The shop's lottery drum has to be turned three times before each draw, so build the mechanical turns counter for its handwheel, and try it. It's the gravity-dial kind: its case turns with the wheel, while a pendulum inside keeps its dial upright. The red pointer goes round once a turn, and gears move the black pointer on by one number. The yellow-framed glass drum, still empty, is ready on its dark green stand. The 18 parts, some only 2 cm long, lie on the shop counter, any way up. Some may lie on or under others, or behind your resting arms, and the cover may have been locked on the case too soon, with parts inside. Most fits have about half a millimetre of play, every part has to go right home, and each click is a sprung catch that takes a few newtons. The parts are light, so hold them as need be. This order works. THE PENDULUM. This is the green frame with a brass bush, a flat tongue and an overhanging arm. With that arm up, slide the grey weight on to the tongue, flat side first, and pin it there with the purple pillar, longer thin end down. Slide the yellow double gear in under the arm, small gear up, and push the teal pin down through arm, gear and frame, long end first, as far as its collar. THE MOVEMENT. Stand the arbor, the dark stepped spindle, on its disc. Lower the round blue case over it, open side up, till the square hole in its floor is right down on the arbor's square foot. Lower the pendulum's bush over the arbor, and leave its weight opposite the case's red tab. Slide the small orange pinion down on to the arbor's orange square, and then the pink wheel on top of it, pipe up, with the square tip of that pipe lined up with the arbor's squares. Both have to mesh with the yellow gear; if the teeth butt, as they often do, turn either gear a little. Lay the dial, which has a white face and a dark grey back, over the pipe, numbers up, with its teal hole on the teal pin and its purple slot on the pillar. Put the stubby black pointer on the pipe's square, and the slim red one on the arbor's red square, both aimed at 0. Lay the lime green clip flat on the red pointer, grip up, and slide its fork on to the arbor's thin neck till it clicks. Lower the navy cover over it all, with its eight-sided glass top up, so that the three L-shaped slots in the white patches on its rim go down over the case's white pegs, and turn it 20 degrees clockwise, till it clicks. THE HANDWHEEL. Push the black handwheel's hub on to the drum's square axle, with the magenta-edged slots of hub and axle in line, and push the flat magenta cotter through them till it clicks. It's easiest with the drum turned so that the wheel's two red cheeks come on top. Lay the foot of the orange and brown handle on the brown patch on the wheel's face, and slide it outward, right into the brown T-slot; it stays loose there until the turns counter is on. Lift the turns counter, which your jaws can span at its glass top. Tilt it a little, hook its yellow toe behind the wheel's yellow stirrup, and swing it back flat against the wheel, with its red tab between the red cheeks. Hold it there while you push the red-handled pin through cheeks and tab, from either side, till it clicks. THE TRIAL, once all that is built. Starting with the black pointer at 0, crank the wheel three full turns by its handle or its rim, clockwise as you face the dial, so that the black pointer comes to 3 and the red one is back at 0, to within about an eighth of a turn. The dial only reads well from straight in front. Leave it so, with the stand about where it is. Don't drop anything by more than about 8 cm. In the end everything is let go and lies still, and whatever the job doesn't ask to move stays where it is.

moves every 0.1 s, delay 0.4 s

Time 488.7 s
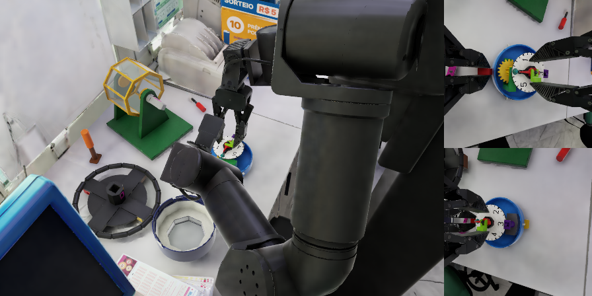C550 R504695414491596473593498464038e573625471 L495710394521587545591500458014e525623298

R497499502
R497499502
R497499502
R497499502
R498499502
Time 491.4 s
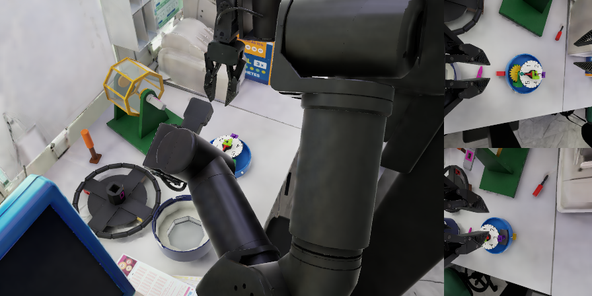C550 R498676434489596474593500463038e571613487 L488690384519589540591499458027e521615288

R506502498 L478485482495500503500
R505502497 L472482478493500505500
R504502498 L481488487496500504500
R502501500e498495505 L481497487496500503492
Re498494506 L477503481494500503492
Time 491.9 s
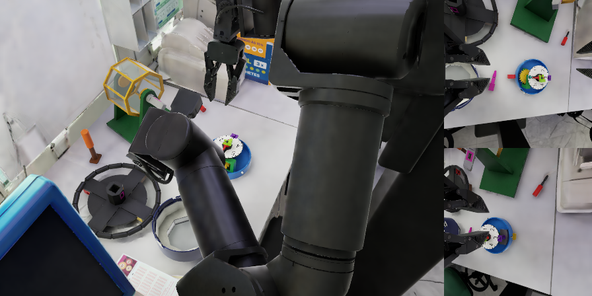C550 R498676434490596474593500464038e570612489 L480681376516593533591499458027e516610284

R497498502 L474504478493500504494
L482502485495500503500
L489507491497500502500
L492512494
L493512495498500501500
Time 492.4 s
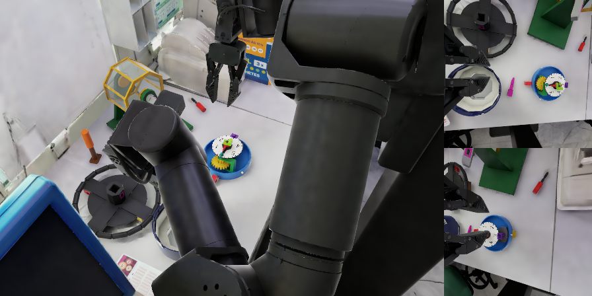C550 R500676434491596473593499464038e569611490 L469679366511597523591500459021e511606283

L495510496
L496507498
L496506498499500500500
L497506499
L497506499499500501500
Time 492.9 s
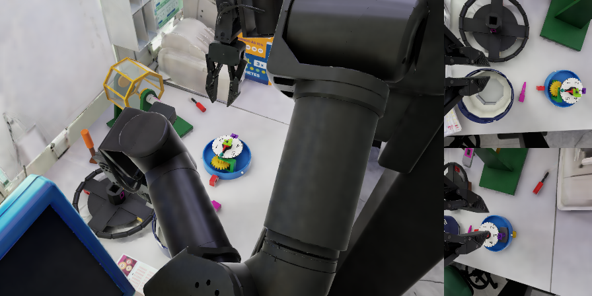C550 R499676434491596473593499464038e569610490 L464683361508598518591500459019e509605283

L496506499
L498504500
Re500496504 L498502500
Re500496504 L499500501
R500499502
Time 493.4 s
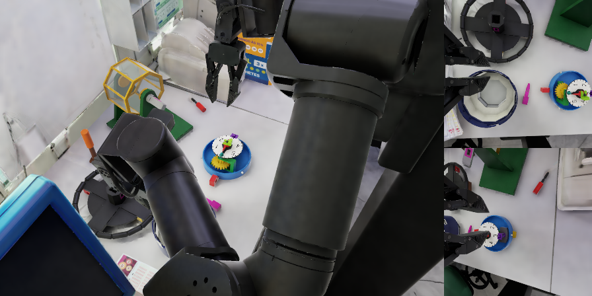C550 R499676434491596473593499464038e569610490 L463686360507598516591500459019e509606283

hold
hold
hold
hold
hold
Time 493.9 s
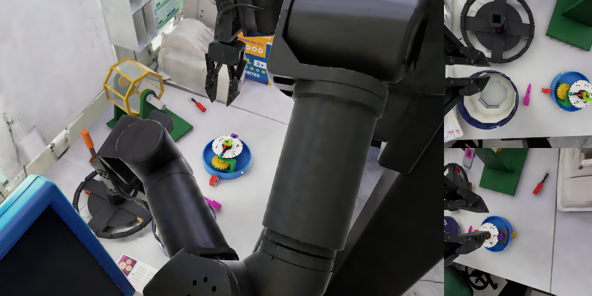C550 R499676434491596474593499464038e568610491 L462687359507598516591500459019e509606284

hold
L501503501
L501506501
L501508501
L500506501
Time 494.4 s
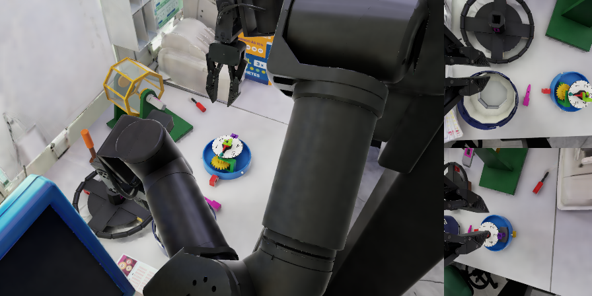C550 R500676434491596473593499464038e568609491 L462687360507598516591500459019e509606284

L501506502
L500507502
L501508502500501500500
L500506501
L501506501
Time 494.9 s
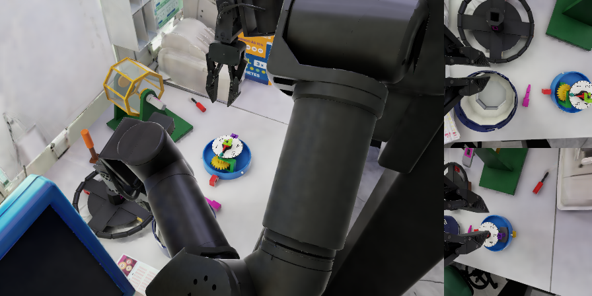C550 R500676434491596473593499464038e568609491 L463689360507598516591500459019e509607284

L500507502
L501508502
L500506501
L500503500500501500481
L500501500500501500481
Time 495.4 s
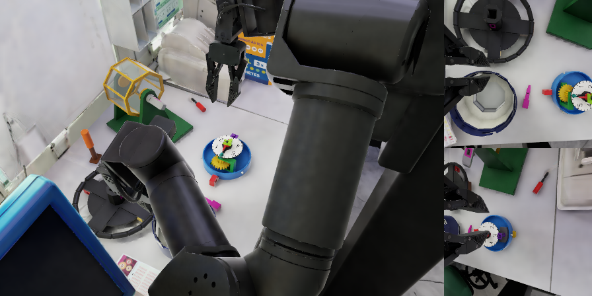C550 R500676434491596473593499464038e568609491 L463693361507598516591500458019e509609286

L500501500500500500489
hold
hold
hold
hold
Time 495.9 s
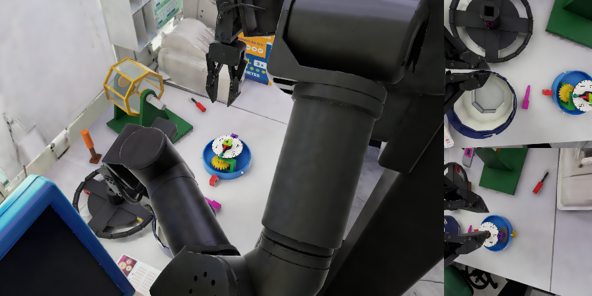C550 R500676434491596473593499464038e569609491 L463694362507598516590500457005e509609286

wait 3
R497502500500497506500 L501486501501499499496
R494504500501494512500 L501471503502497498496
R500505500501495509500 L499471504
R501503500501495510500 L502481509505495498496
R498501500501493515500 L506486514508491495496
R503500500499492515500 L507489517511489493496
R505498501498493515500 L507491519512488492496
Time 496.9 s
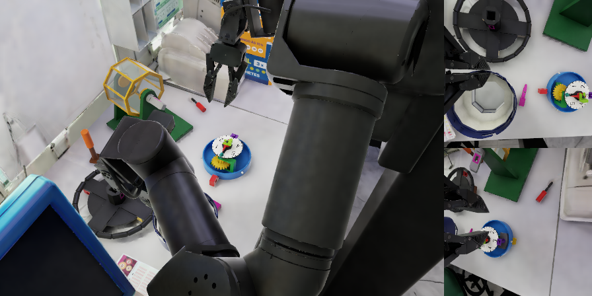C550 R497677434482595474595510469038e574609492 L463688362509598518592499460005e509609286

R506495504498493515500 L508493518511487492496
R508494503498493515500 L508494519511487491496
R508491504497493515500e534474510 L509494519511488490496
R511490503496493515500 L507494519511488490496
R511490506496494515500 L507494519511488490496
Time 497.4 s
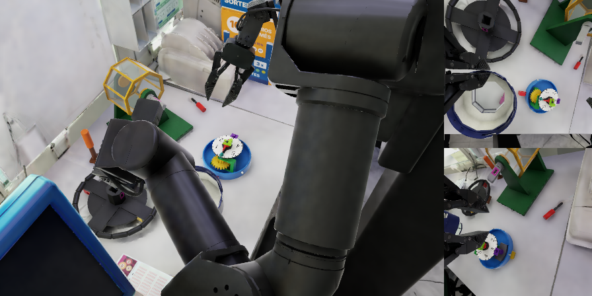C550 R496675434459586469591537481038e590604497 L466682370514592536597494476005e514612287

R512491506496494514500 L508494519511488489496
R512489506496495514540 L508493519511489488496
R513487506495496514540 L507493519511490488496
R513486505494496515540 L507493519510490487496
R513486506494496515538 L508493519510490487496
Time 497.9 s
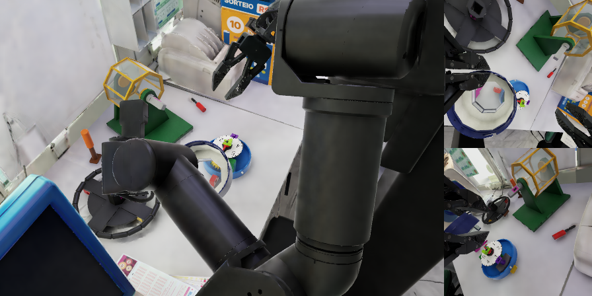C550 R498667434439566456577562488038e604589503 L470680380519580556598480496005e523619293

R514486506494496514526 L507492520511491487496
R514485505493497514515 L507492519511491486496
R511487503494497513506 L507492519510492486496
R509489501494497512500 L506491520511493486496
R495495493496498508500 L506491520511493485496
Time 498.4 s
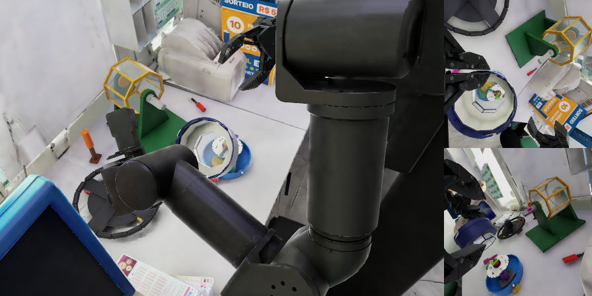C550 R503657436427540445556581485093e608579506 L474677389524564573590458508005e530625302

R484503485498499503500 L506491519510493485496e502505514
R487501489 L506491519510494485496e499504511
R495500498 L505493517510495485496
L505492518510496485496
L506490520510496484496
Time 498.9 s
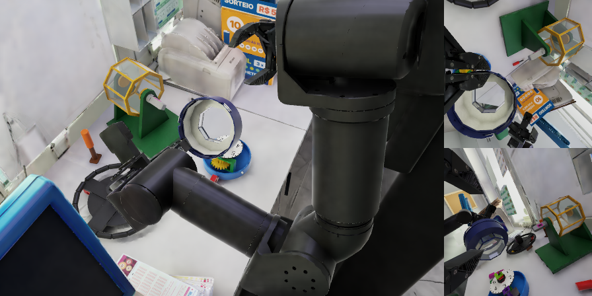C550 R504651435424519438539589478104e609580505 L478674399527542587574434510005e534630312

L504490518510497485496
L503491515509498488496e494501505
L502493512507498491496e493500500
L502497505503500495496
L501497504503500496496
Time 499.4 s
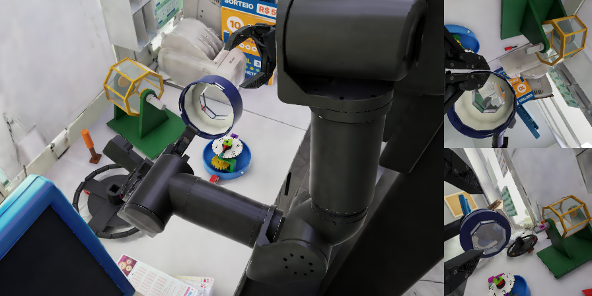C550 R502651433424517438538590478104e608583504 L482672408528520594552415502005e534632319

L501495506504499495496
L502494508505499494496
L502493507505499494496e495499497
L501493507504499494496e494499495
L501498503502500496496
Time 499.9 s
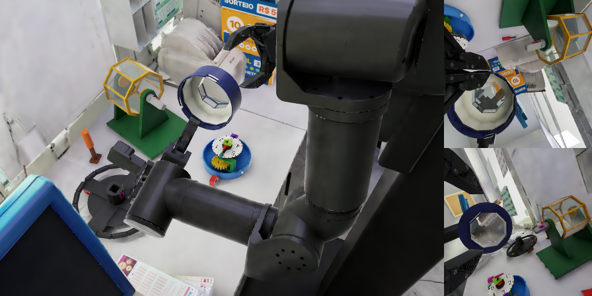C550 R502651434424517438538590478104e608583504 L483670413527508596540408496005e532632321

L500497502
L500496501
L500495501
L500495501
L499497501
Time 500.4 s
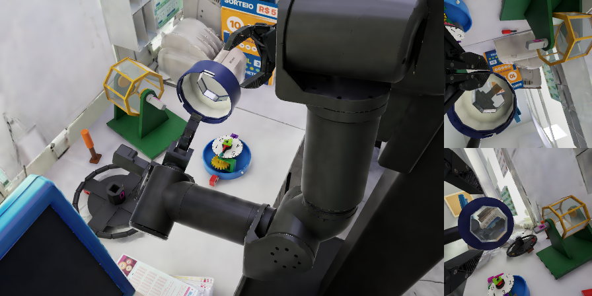C550 R502651434424517438538590478104e608583504 L484669415526501597531405492005e531632321

L499498500
hold
hold
hold
R497501498
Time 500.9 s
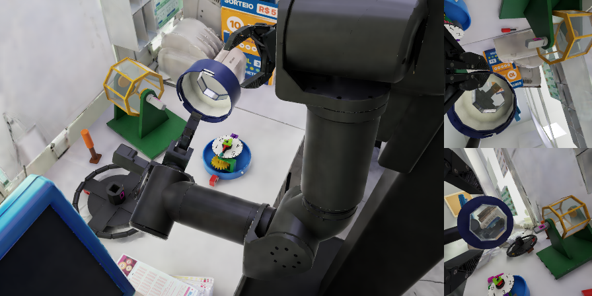C550 R502651434424517438538590478104e608584504 L484668416526499596531405491005e531632321

R495502497
R494501497
R493502497499501500500
R494501498
R495501497
R494502497
R494502496
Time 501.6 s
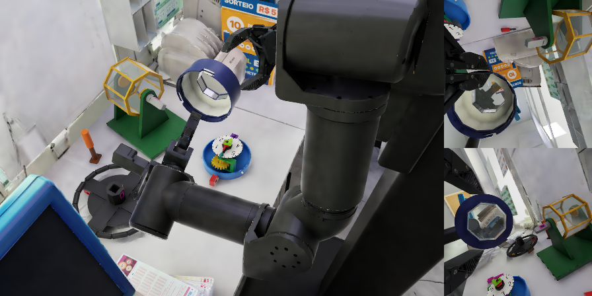C550 R500652432424517438538590478104e608586504 L484668416526499596531405491005e531632321

R495501498
R496501497
R495502496
R494502496
R496501497
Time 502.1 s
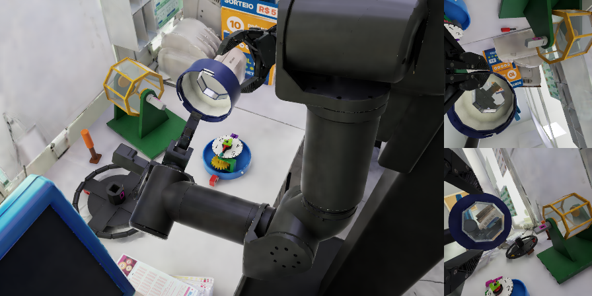C550 R498652430423517438538589477104e607589502 L484668416526499596531405491005e531632321

R496501497
R495502496
R494502495
R496502497
R496501497
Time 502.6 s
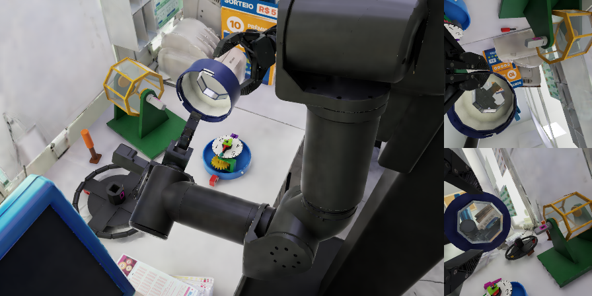C550 R495653429423517438538589477104e606591501 L484668416526499596531405491005e531632321

R495502497
R494502496
R496502497
R499501498500500500478
R500501500500500499478
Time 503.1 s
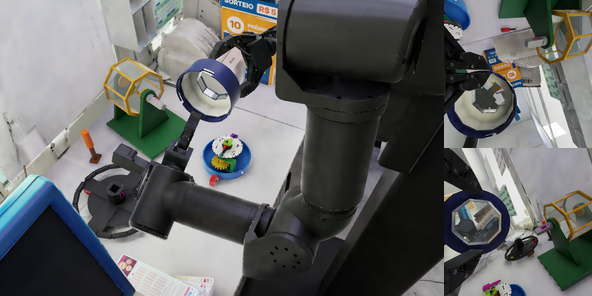C550 R493653427423517438538589477104e605594500 L484668416526499596531405491005e531632321

R500501500500500499481
R500500500500500500490
R500500500500500500490
R500500500500500500490
hold
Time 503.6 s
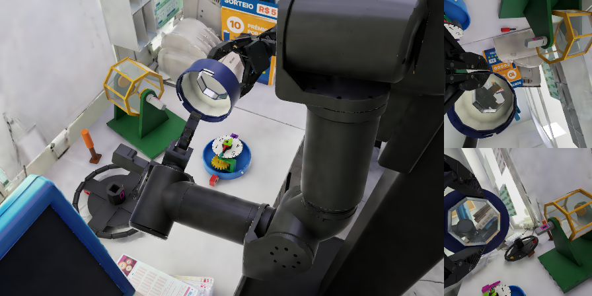C550 R491654425423517438539589477092e604596500 L484668416526499596531405491005e531632321

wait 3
L501500501500500500514
L501500501500500500511
L500500500500500500509
hold
L496502485e494495482
L493503471499500501500e491492472
L494507475
L499509484498501506500
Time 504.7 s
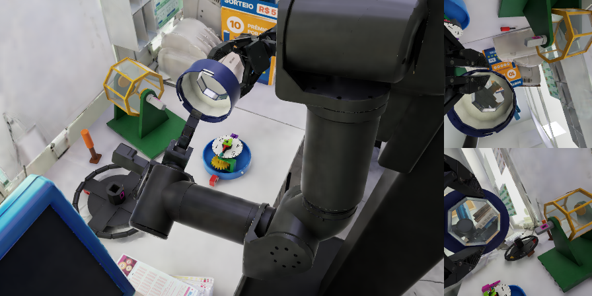C550 R491654425424517438539589477093e604596500 L484668416526499596531405490015e530632320

L501511485498502512500
R501502499508500501490 L504515485496503516500
R502505497516499502490 L506516487495503517500
R505503493516497503490 L507516489495504517500
R505503492516497503490 L507517489495504518500
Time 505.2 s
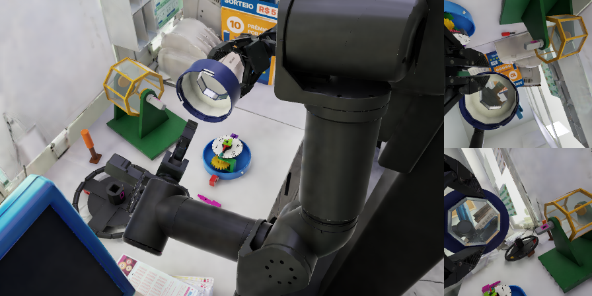C550 R491654425424517438539589477093e604595500 L482669407527501596538408491015e529630313

R505505493517498502490 L506516489496505518500
R505503492516497502490 L507517488496506517500
R506504491516496501490 L507516489496506517500
R505504492516496502490 L507516489496506517500
R504503492516496502490 L507517489496507517500
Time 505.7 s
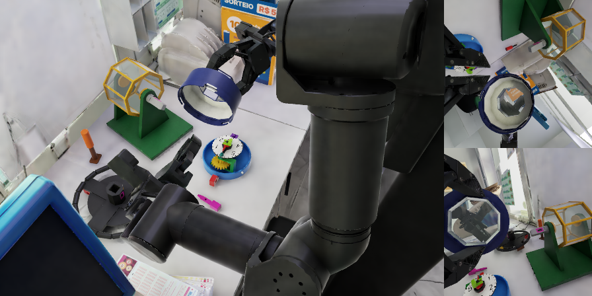C550 R492657425424531443535594505093e605594500 L483677401529519594566425494015e532628306

R503503492516496501490 L506517489496508516500
R503501492515495502490 L506516489496508516500
R502501492515494502490 L505517488496508516500
R503503492516494501490 L506517488496509516512
R502502491516494501490 L505517488496510516512
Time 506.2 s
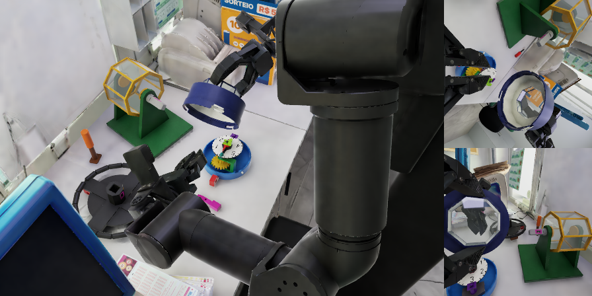C550 R495661422427547451531587538093e605594500 L486685396532535588585449489015e533625301

R502502491515493500490 L505517488497510515509
R502501492515492500490 L505517488497510515500
R501501493515492500490e494510495 L505517489496510515500
R502501492515492500490e493512494 L505516489496511514500
R501501492514492500490 L508520497497509512500
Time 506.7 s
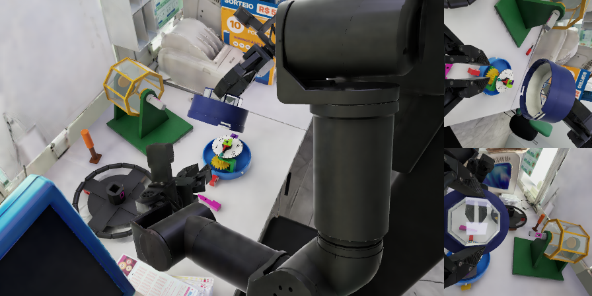C550 R496664420431560460524571566093e603597499 L489693391533550580594476476025e532623297

R501501492514491499490 L508523506497507510500
R500501493515490499490 L506514506499504504500
R500501492515490499490 L501503503
R500501492514490499490 L498501500
R500501491513490498490
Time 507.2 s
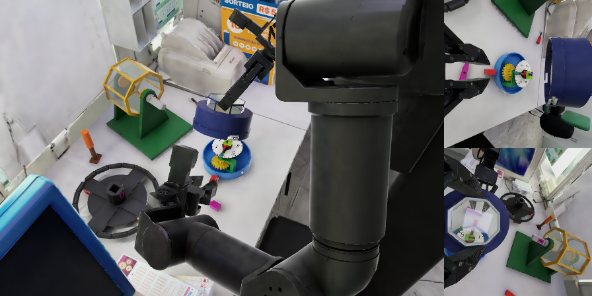C550 R498666418437571469515551585093e600601497 L491701387532562572592497462027e530621294

R500501493513489498490
R500502493513489498490
R500504494513490498490
R500505493512490497490
R500509495510492498490
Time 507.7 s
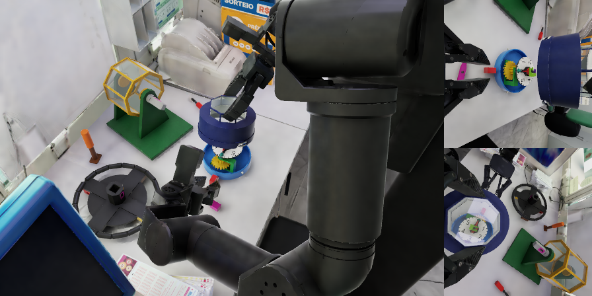C550 R500669416446582480498522598093e588607495 L493705389532564570591500458027e530622296

R498511496507494499490e488510489
R501509497504497499490e495507492
R500507497
R501509498
R502509497
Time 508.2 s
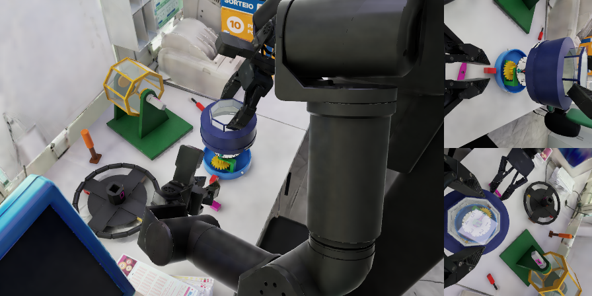C550 R501673414452587490482501598093e576611491 L493705389532564570591500458027e530622296

R502508497
R502508497
R502508498
R502506498
R501504498
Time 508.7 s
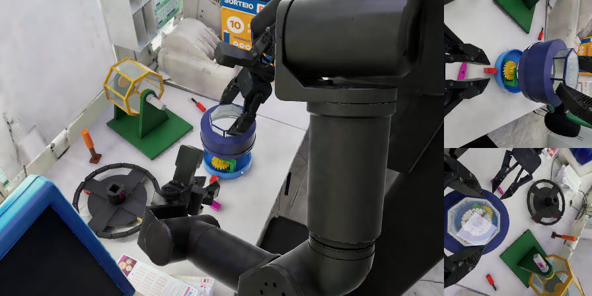C550 R501677414452587492481498598093e576613489 L493705389532564570591500458027e530622296

R501502498
R501501497
R501500497
R501500497
R501500498
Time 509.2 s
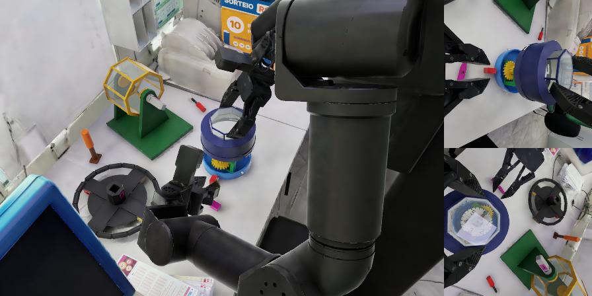C550 R501679414452587492481498598093e576613489 L493705389532564570591500458027e530622296

hold
hold
hold
hold
L501502502
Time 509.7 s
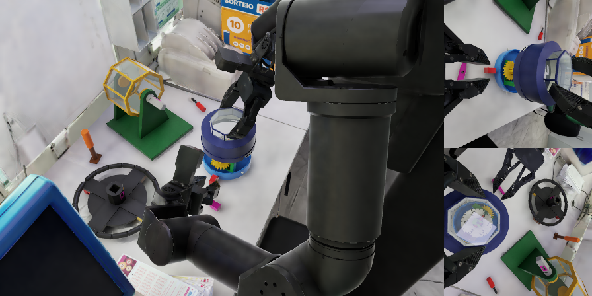C550 R501679413452587492481499598093e576613488 L493705389532564570591500458027e529622296

L501504504
L502504506
L501503504
L501503504
L501504505
L502504506
L501503504
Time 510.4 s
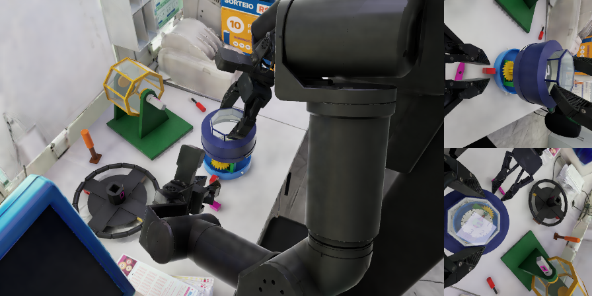C550 R501679413452587491481499598092e576613488 L493706390532564570591500458027e529623297

L501504504
L501504505500499500500
L502504506
L502504504
L501502502500500500479
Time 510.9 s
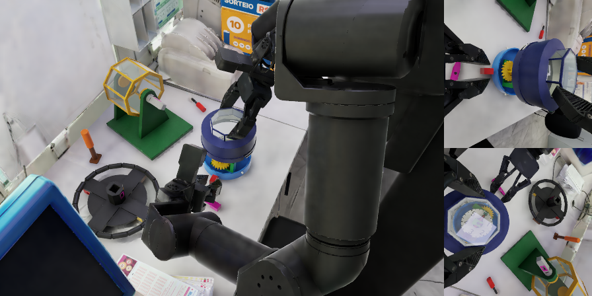C550 R501679413452587491481499598092e576613488 L494708392532564570591500458027e529624299

L499500500500500500479
L499500500500500500486
L500500500500500500494
L500500500500500500493
L500500500500500500493
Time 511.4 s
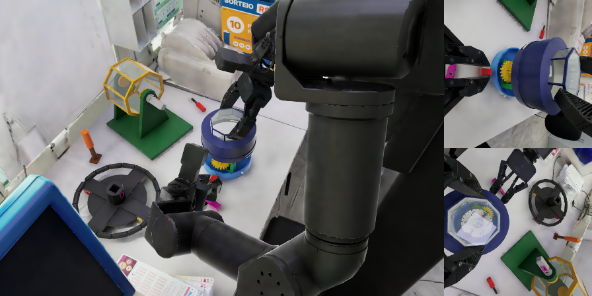C550 R501679413452587491481499598092e576613488 L494710394531564570591500459018e529625301

hold
hold
hold
hold
R498501501
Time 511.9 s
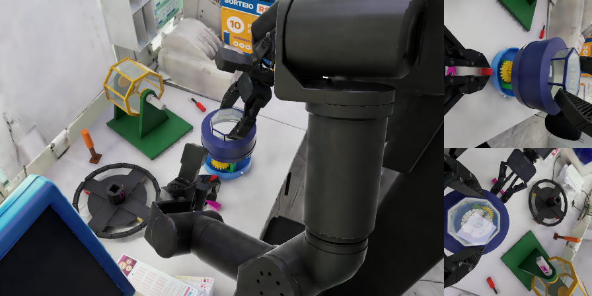C550 R501679413452587491481499598092e576613488 L494710394531564570591500459014e529625301

R496501501499499500490
R496504501
R497506504
R499505503
R500506502
R500508502
R500506501
R501506501
R500507501
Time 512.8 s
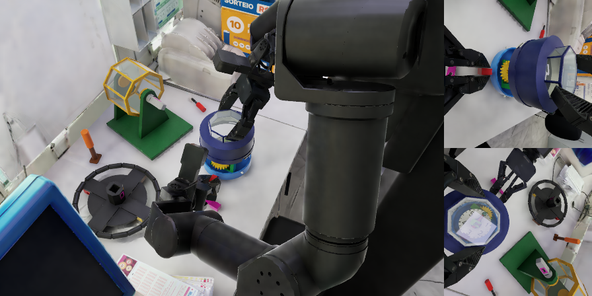C550 R500681413452587490480500598092e576613488 L494710394531564570591500459014e529625301

R501507501
R501507501
R500508500
R500506500
R500506500
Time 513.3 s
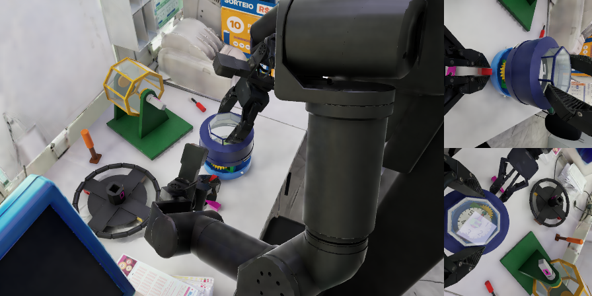C550 R500684413452587490480500598092e576614488 L494710394531564570591500459014e529625301

R500507501
R501507501
R501507501
R500508500
R500506500
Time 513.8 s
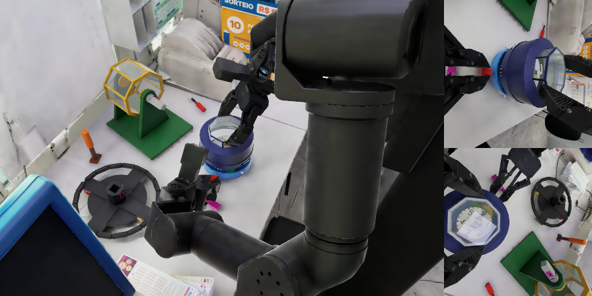C550 R500687413452587490480500598092e577614487 L494710394531564570591500459014e529625301

R500506500
R500507501
R501506501
R501507500
R500508500
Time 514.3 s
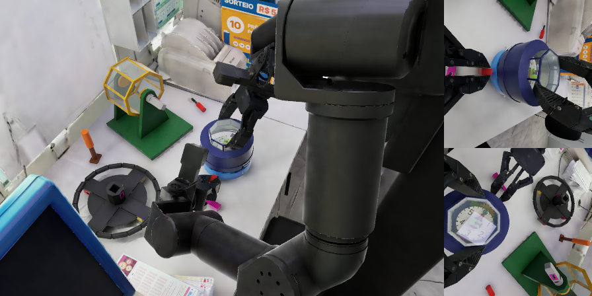C550 R500689413452587490480500598092e577615487 L494710394531564570591500459014e529625301

R501506500
R500503501
hold
hold
hold
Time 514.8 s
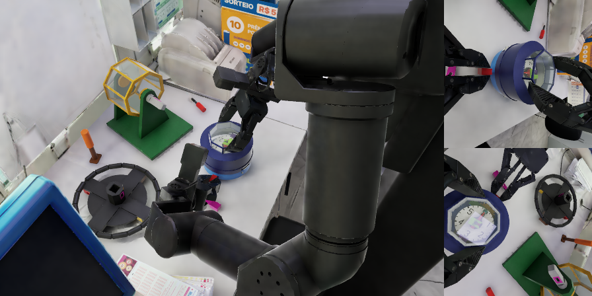C550 R500692413452587490480500598092e577615486 L494710394531564570591500459014e529625301

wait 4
R499501501
R499504501
R500506501
R501507499
R501508499
R501506500
R501506501
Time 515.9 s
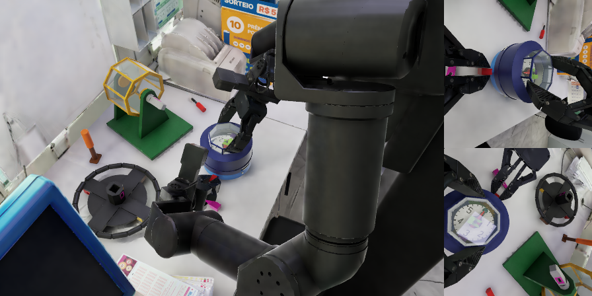C550 R500694414452587490480500598092e577615486 L494710394531564570591500459014e529625301

R501507500
R501505500
R500500500
R500500500
hold
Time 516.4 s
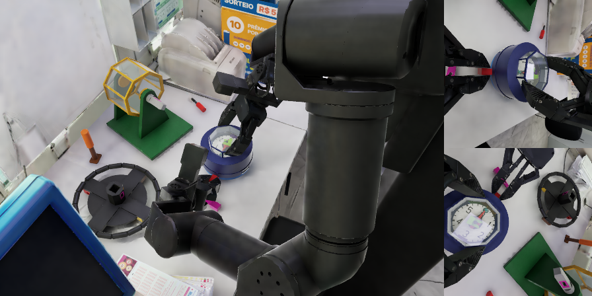C550 R500697413452587490480500598092e577616486 L494710394531564570591500459014e529625301

hold
hold
R500501501500503500490
R500501501500506501490
R500501501500508501490
